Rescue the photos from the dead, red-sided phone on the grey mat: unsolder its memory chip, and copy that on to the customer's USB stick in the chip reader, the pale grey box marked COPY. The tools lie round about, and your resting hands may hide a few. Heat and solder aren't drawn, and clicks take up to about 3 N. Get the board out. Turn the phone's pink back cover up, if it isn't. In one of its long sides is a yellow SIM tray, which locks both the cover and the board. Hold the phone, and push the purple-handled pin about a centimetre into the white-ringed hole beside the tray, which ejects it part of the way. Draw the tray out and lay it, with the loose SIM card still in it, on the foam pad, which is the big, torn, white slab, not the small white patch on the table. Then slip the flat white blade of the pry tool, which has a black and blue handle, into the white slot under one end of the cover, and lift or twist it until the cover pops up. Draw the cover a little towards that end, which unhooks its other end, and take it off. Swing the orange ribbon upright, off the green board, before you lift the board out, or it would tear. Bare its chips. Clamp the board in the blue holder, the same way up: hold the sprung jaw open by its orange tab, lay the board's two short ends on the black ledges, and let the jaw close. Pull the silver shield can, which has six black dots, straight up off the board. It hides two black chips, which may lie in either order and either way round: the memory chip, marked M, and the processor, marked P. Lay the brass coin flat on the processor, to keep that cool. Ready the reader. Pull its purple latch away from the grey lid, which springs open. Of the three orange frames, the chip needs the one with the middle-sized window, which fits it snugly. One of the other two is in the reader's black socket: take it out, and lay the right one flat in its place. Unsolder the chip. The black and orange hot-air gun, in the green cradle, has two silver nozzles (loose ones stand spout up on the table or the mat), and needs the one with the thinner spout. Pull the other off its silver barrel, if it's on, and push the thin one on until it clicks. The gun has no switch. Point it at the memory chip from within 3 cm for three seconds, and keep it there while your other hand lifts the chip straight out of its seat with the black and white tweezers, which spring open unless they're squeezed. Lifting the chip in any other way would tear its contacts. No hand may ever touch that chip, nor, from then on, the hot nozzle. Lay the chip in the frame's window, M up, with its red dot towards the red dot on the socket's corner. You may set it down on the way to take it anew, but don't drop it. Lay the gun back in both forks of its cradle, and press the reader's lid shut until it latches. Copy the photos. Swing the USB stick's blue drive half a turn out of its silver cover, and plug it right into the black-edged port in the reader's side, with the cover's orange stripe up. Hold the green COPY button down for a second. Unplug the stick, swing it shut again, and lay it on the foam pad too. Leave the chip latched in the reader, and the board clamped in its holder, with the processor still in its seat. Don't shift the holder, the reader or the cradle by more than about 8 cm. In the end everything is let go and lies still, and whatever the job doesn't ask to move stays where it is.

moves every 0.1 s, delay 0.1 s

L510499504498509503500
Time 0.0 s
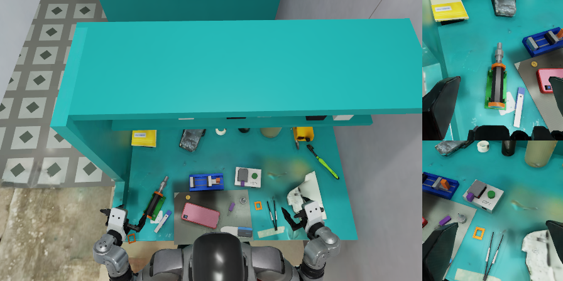C567 R572741294467559574591501540081e575740231 L439746287532558575593496463082e439743227

L521498509496518505500
L534503510494530509500
L541510508493537511500
L543522502492540514500e483475510
L542529496492541516500e484474510
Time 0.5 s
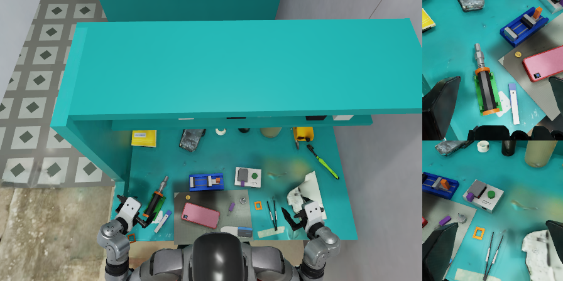C567 R572741294467559574591501540081e575740231 L450748291548568555574502433082e433738232

L543535491493541515500
L542537490494540515500
L541543491495541513500
L540548493495542510500
L536554498495540499500
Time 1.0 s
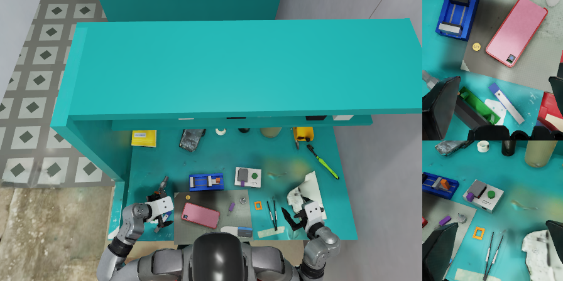C567 R572741294467559574591501540081e575740231 L468763288553584514519504402082e428731242

L531559502493537490500
L521556503493529486500
L514548504495524488500
L504535502498514493500
L500525502500507497500e509505513
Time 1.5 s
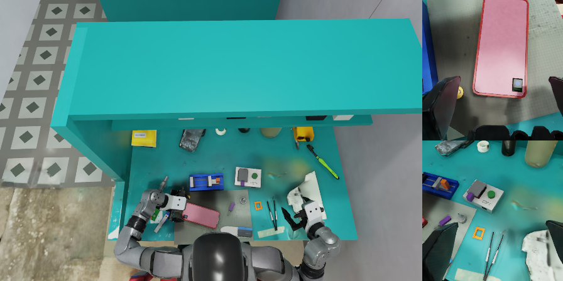C567 R572741294467559574591501540081e575740231 L479785291565574482474499403082e435741256

L498513501e502498507
L501503503
L502497504
L501495505
L501495506
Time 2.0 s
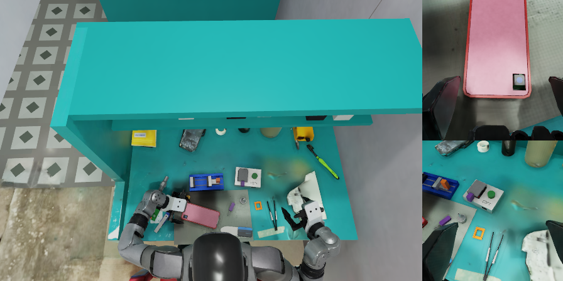C567 R572741294467559574591501540081e575740231 L479791290564573478470498405082e437743259

L501494506
L501495506
L501495506
L502495506
L502494506
L502494506
L502494505
L502494505
L502494505
L501495506
L501495505
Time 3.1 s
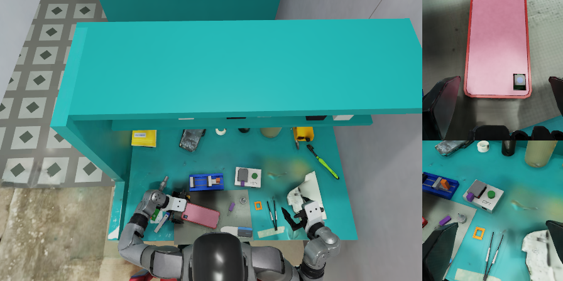C567 R572741294467559574591501540081e575740231 L479791290564573478470498405082e437743259

L501496505
L501496504
L501496504
L501496504
L501497504
L501497504
L500497504
L500497503
L500497503
L501502504
L502507505
L502512505
L501514503
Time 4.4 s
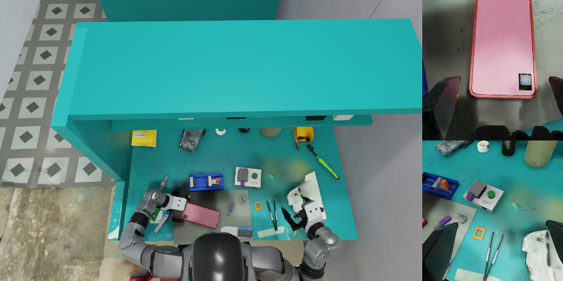C567 R572741294467559574591501540081e575740231 L479792291565573479470499405082e438743260

L500514502
L500513501
L501508501
L501503501
L501500502
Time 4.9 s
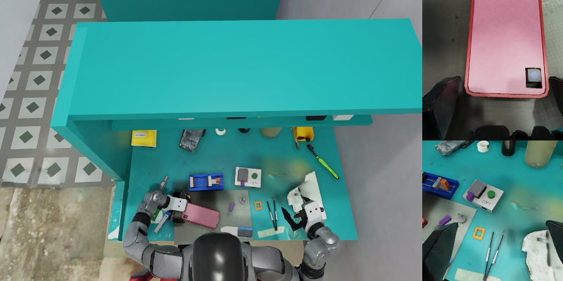C567 R572741294467559574591501540081e575740231 L479797291565573479470499404082e440745261

L502500502
L502500502501501500473
L502499501501501499473
L501499501501501499485
L502499502501501499486
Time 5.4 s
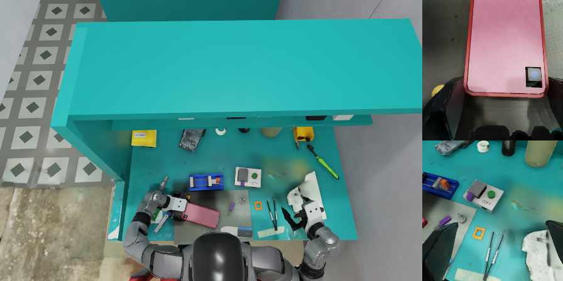C567 R572741294467559574591501540081e575740231 L479797291565573479470500405070e440745261

L502499502501500500486
L501499502
L502499502
L501499501
L501490501
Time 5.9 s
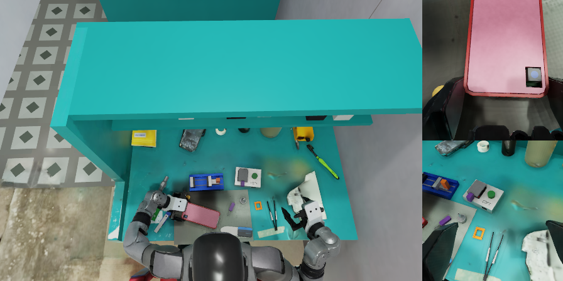C567 R572741294467559574591501540081e575740231 L479797291565573479470500405070e440745261

L502481501501501499490
L504481500500505499490
L507485500500508498490e498492509
L506491499501510499490e501493512
L507494497500511498490
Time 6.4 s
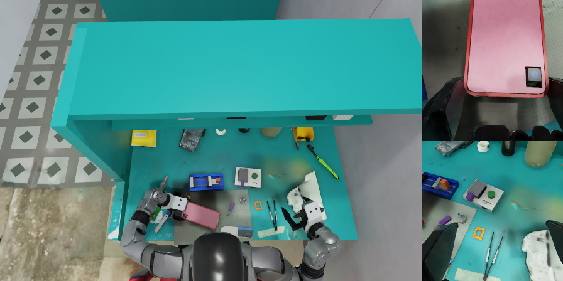C567 R572741294467559574591501540081e575740231 L479792291563574476465500406070e439743262

L506499497500511498490
L505501499500510499490
L504507499501507499490
L502513500501504500490
L501510501e505500507
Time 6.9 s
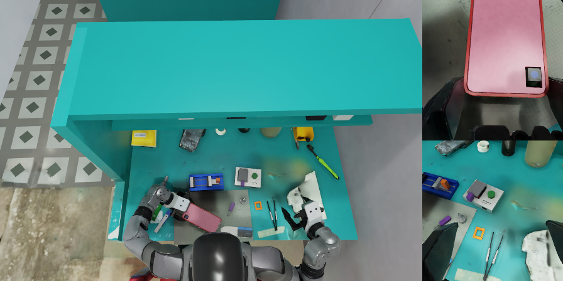C567 R572741294467559574591501540081e575740231 L481794290560573467453499412070e441743266

L501504502e502497506
L502499502
L503498502
L502497503
L502497503
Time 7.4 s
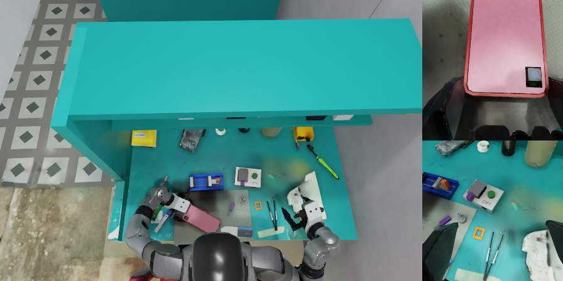C567 R572741294467559574591501540081e575740231 L481796289559574466452499412070e442743267

L502497503
L502497503
L502497503
L502497503
L502497503
L502497503
L501497503
L501497503
L501498502
L501498502
L501498502
L501498502
L501498502
L501498502
L501498502
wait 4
R491502501498492498495 L500503500
R483505501495484497495 L500506500
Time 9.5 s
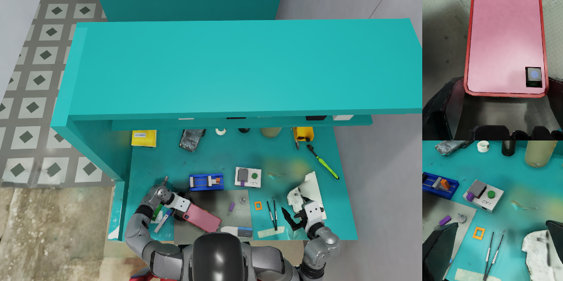C567 R572741294467559573591500541080e575740231 L481796290560573467452500412070e442743267

R472508502492472494488 L500506500
R465510502491465493490 L501504500
R464511504492462491488e519475510
R466512505493461491492e519473515
R469512507495460492490 L501501499
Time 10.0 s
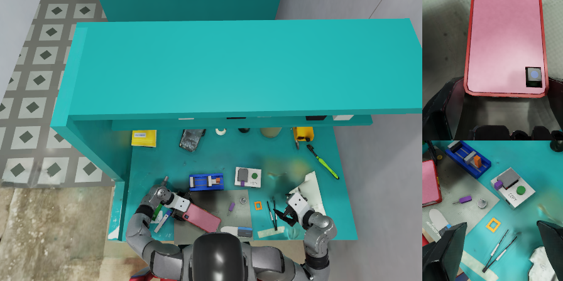C567 R560745294449572547565496576063e581733236 L481797291560573467452500412070e442743268

R472512509497461492493
R475513509498461490491 Le499496504
R477513508498461489494e509472536 Le499495504
R479514509498462489492e505472540
R478515508497462490495 L501501498
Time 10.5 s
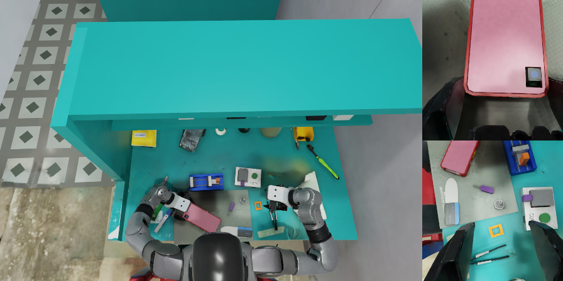C567 R548750298445583511508492599048e585723251 L481797291559574467451500413070e442742269

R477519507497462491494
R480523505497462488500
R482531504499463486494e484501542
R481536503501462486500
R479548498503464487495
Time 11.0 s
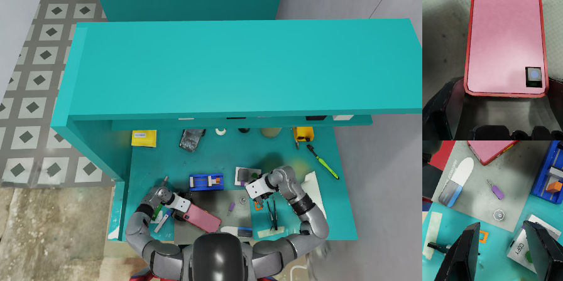C567 R536758301460590482450495587038e580721270 L481797290559573467451500413070e442742269

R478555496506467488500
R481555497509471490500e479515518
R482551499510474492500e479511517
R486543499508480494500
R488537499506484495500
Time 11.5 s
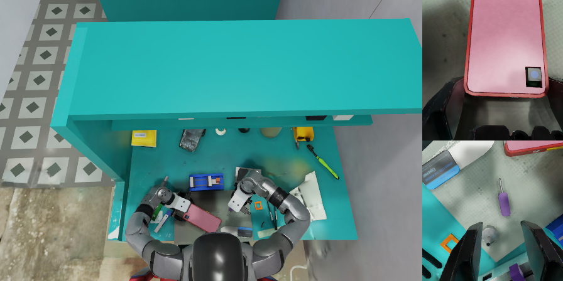C567 R527782297483596476416499555035e570729279 L481797290560573467451500413070e442742269

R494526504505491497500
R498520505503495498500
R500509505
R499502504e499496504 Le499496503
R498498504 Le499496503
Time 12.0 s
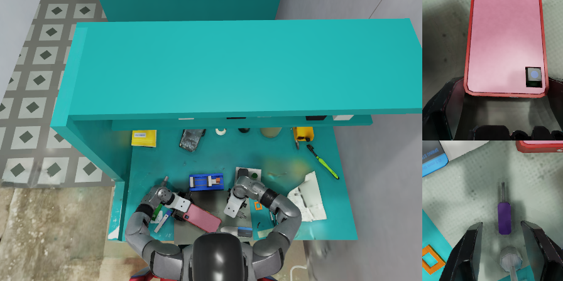C567 R525793296489597478411501545035e565733281 L481797291560573467452500413070e442742269

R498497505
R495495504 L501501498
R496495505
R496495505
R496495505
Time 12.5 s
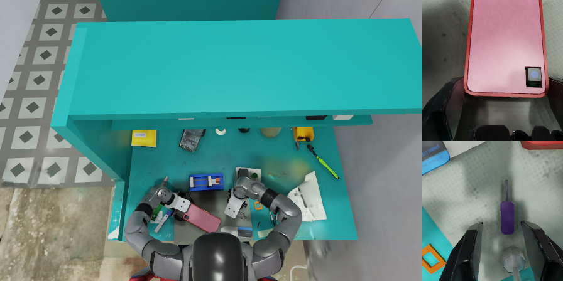C567 R526793296491597478411501545035e565732281 L481797290559573467452500413070e442741269

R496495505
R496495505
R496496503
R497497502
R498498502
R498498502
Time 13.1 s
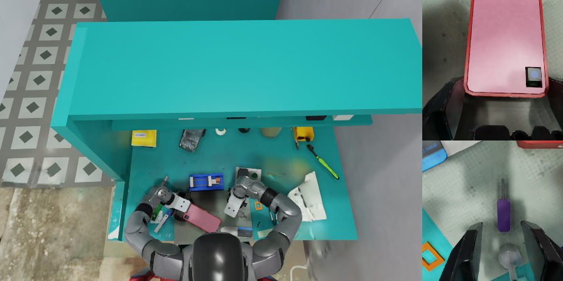C567 R525792297490597479411500545035e565732282 L481797290559573467452500413070e442741269

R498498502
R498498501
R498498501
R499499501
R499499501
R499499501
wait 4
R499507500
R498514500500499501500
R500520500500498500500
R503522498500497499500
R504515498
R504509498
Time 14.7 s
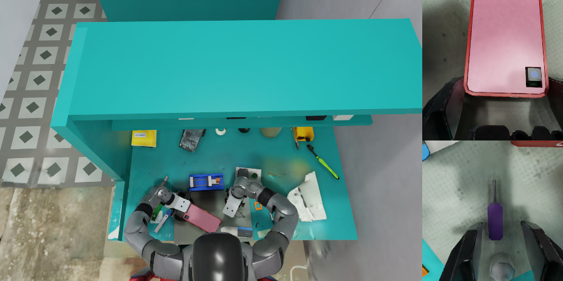C567 R523797298487597479410497543035e563734282 L481797290559573467452500413070e442741269

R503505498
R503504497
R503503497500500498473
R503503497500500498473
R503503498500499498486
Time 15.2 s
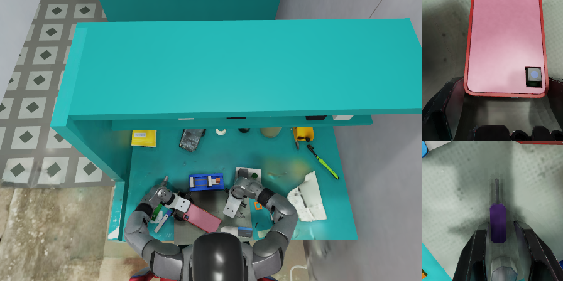C567 R523798298487597479410497543017e562734282 L481797290559573467452500413070e442741269

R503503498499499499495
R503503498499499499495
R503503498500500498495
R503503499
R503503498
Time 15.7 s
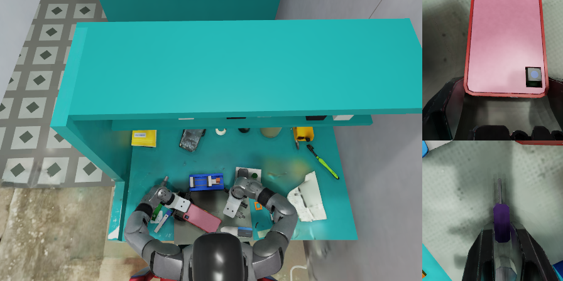C567 R523798298487597479410497543013e562734282 L481797290559573467452500413070e442741269

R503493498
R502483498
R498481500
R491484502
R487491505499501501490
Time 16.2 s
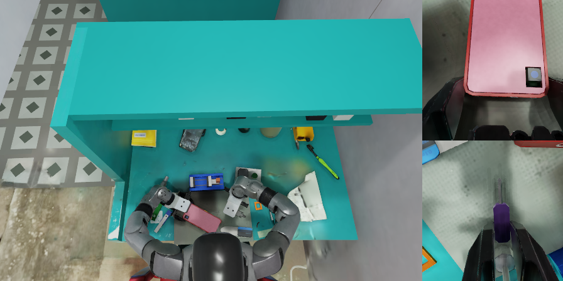C567 R524793298489597480410499543013e563733283 L481797290559573467452500413070e442741269

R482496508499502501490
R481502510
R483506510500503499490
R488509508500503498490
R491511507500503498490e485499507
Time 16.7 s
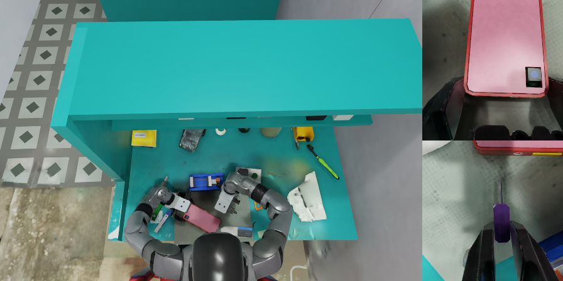C567 R515792301487597479410497544013e557733286 L481797290559573467452500413070e442741269

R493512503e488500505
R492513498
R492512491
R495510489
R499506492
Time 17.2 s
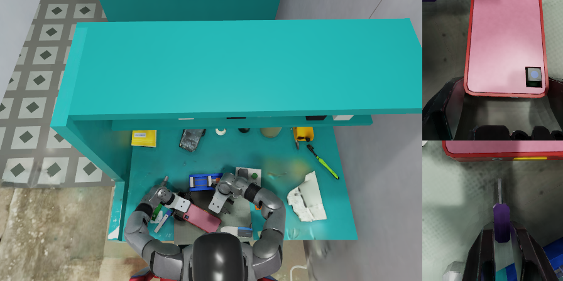C567 R510796301487597479412498547013e552734287 L481797290559573467452500413070e442741269

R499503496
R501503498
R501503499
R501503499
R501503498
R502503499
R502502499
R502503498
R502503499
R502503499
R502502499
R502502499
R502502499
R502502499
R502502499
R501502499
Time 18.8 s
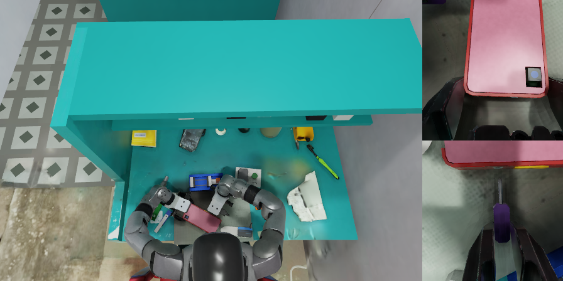C567 R510797300487597479412498547013e553735286 L481797290559573467452500413070e442741269

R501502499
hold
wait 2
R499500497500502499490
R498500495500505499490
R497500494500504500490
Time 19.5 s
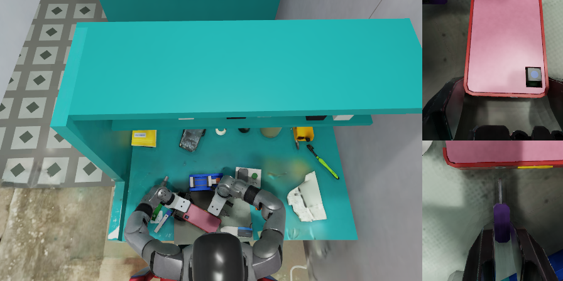C567 R510797299488597480412499547013e553735286 L481797290559573467452500413070e442741269

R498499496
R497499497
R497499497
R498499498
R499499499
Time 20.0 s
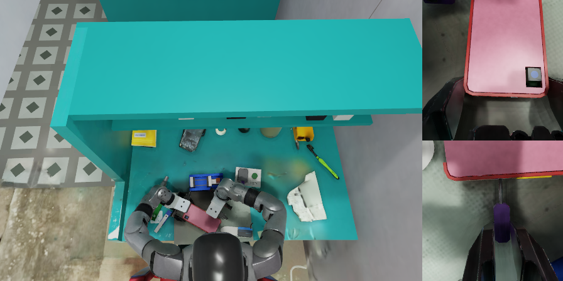C567 R509797297488597480413499550013e554736285 L481797290559573467451500413070e442741269

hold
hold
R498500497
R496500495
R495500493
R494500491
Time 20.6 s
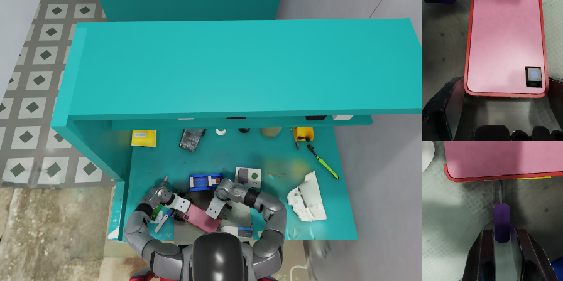C567 R509797297488598481414499550013e554736285 L481797290559573467451500413070e442741269

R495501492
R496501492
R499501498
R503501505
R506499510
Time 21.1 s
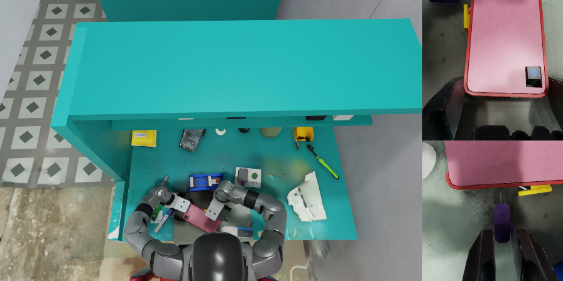C567 R508797296488597481413499549013e554737285 L481797290559573467451500413070e442741269

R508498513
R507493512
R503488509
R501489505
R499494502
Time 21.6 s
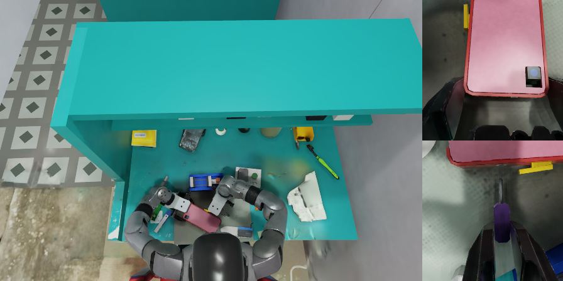C567 R511796300489597481413499549013e554735286 L481797290560573467452500412070e442741269

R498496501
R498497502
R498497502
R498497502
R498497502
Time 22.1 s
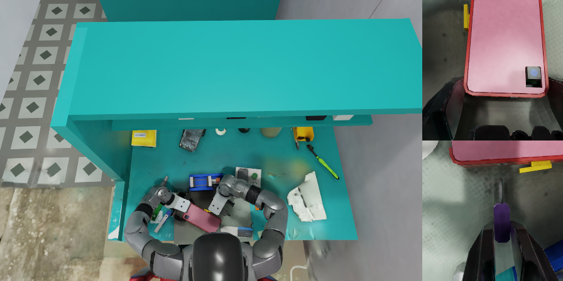C567 R511795300488597481413499549013e554734286 L481797290560573467452500412070e442741269

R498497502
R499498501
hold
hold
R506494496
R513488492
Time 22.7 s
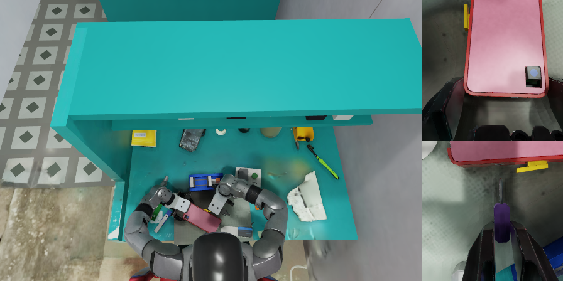C567 R511794300488597481413499550013e555734286 L481797290560573467452500412070e442741269

R514488489
R510492488
R511497488
R514500488
R513506489500499500490
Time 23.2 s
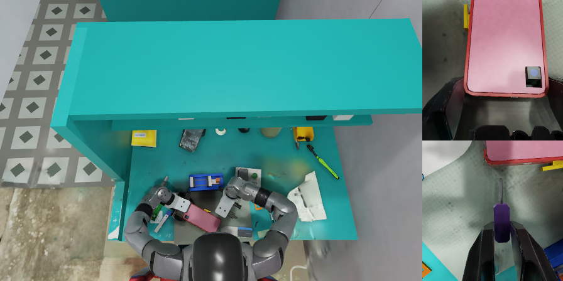C567 R518791296488597480413500550013e562732284 L481797290560573467452500412070e442741269

R510511491
R506515495
R505518497
R503513499
R502508499
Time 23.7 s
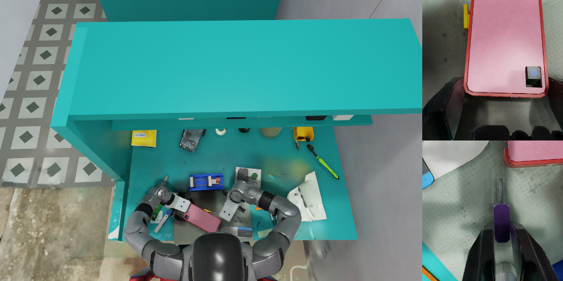C567 R521795294487597480413499550013e565733281 L481797290560573467452500412070e442741269

R502504499
R502503498
R502503498
R502503498
R502503498
R502503498
R502503498
R502502498
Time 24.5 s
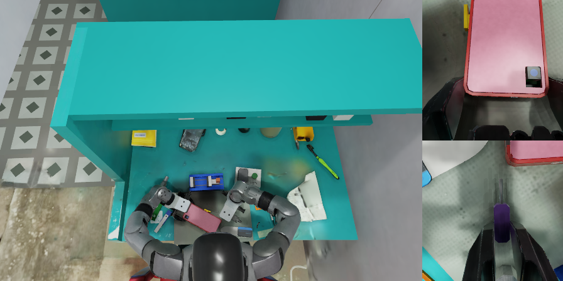C567 R521796294488597480413499549013e564734281 L481797290560573467452500412070e442741269

hold
hold
hold
R500503500
R500506500
R500506500500500500514
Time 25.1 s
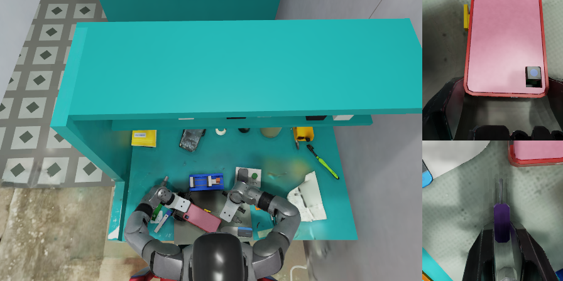C567 R522797294488597480413499549013e564734281 L481797290560573467452500412070e442741269

R501503500500500500513
R500501500500500500509
hold
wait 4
R500490500
R500479500
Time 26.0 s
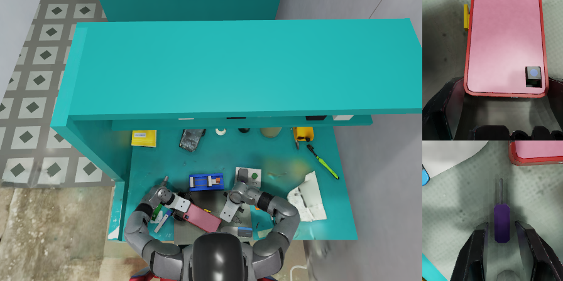C567 R522798294488597480413499549024e564734281 L481797290560573467452500412070e442741269

R487474501499499502507
R473476502497499504507
R470484502496499504509
R474490501495500503505
R477493502496501502506
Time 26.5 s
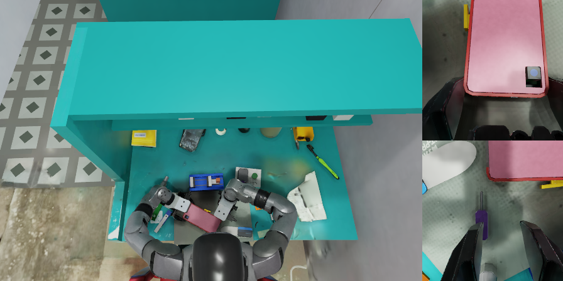C567 R515790294487597477411499547034e561733284 L481797290560573467452500412070e442741269

R476494503496501502500
R477494504496501503505
R478494504496501503500e483494511
R479497503497500503500e482494510
R479502501496499502500
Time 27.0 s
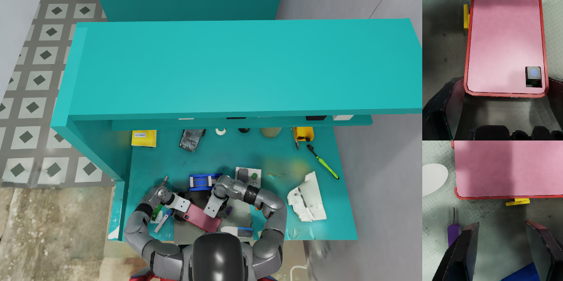C567 R504789294484595473411499546041e553734287 L481797290560573467452500412070e442741269

R487509499497500501500
R494512502
R499508502
R500504501
hold
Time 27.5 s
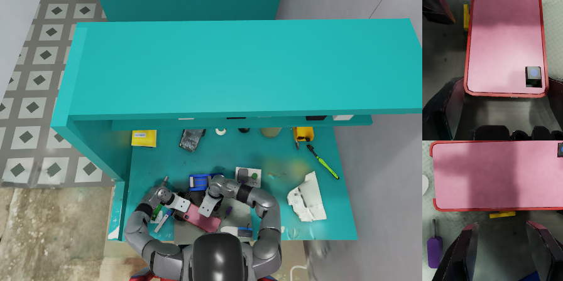C567 R500792294483594469411499546042e547734288 L481797290560573467452500412070e442741269

hold
hold
R499506501
R499513501
R499516501
R499515501
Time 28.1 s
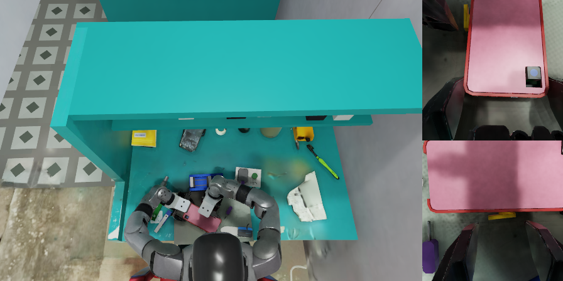C567 R500795294483594469411499546042e546735288 L481797290560573467452500412070e442741269

R498509498
R497505495
R498501496
R498500498
R499500499500499501477
